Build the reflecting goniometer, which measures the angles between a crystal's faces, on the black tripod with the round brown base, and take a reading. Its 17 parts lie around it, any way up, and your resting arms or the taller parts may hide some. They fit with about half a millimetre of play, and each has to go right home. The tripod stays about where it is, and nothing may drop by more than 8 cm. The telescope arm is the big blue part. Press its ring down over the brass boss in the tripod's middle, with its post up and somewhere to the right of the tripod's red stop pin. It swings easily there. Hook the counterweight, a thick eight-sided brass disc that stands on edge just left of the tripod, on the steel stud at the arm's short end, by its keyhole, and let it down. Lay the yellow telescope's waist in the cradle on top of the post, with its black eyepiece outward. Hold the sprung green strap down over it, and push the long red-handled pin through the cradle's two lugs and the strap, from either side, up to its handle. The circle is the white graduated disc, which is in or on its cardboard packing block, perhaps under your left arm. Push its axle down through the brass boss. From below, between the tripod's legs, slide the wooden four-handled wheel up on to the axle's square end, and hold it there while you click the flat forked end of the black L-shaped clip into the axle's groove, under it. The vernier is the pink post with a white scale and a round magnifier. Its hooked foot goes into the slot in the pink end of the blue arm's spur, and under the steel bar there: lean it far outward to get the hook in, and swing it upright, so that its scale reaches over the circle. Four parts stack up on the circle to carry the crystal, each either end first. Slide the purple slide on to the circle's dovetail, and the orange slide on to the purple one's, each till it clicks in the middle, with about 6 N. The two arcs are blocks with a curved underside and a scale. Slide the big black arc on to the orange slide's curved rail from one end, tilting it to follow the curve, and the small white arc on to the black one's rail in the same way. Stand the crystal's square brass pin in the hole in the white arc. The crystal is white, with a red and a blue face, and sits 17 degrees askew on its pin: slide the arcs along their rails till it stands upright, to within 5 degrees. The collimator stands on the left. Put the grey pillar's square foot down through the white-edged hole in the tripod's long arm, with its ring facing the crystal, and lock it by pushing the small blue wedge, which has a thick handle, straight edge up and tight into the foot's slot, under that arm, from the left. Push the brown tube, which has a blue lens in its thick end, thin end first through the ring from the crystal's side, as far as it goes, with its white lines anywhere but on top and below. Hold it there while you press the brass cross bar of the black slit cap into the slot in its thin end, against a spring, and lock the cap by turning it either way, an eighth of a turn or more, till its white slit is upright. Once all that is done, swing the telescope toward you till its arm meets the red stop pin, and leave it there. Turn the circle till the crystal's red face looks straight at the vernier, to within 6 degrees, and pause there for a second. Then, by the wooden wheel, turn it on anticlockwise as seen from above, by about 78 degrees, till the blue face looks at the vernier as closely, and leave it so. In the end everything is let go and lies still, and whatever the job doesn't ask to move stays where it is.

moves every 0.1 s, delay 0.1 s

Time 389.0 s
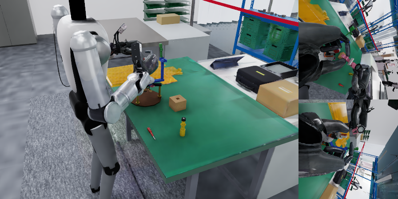C530 R495607558465492593589467530031e456636463 L488607576555510417420536451008e386636598

Le501500509
hold
hold
hold
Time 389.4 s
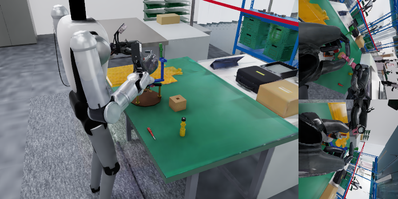C530 R495607558465492593589466530031e455636463 L488607576555509417420536451008e386636600

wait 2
R496499508499501500495
R493498515499501501495
R493497512
R496498510
R497500510
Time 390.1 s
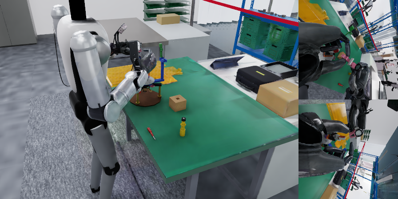C530 R493607562466492594590467530029e454637466 L488607576555509417420536451008e386636600

R496499510
R497499508500500501500
R498499507
R498499506
